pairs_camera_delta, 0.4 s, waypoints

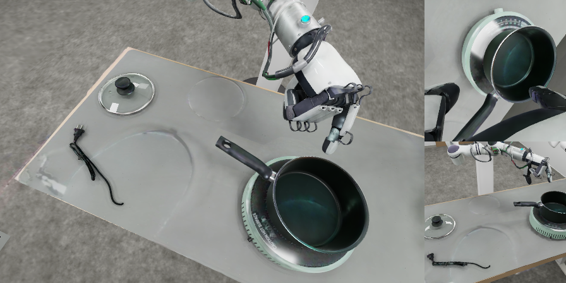R 182 -23 381, 12 76 64, 31 58 -75, 90, tips 3 10 157, 1 127 165, -13 67 90, -30 69 81, -48 69 74. Camera 559, 2 -46 -89

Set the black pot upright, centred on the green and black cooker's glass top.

done
